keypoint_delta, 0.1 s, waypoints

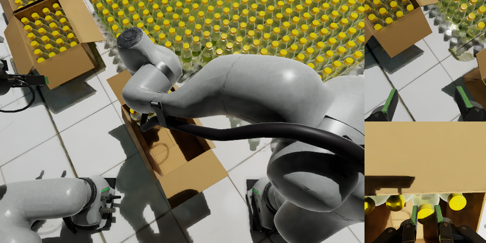R -138 732 327, 2 100 -2, 87 0 49, 30. L -488 527 295, 0 88 48, 100 0 0, 91. Camera 929, -4 96 28, 100 4 0

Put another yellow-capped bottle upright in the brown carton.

R496516503523501519471501490
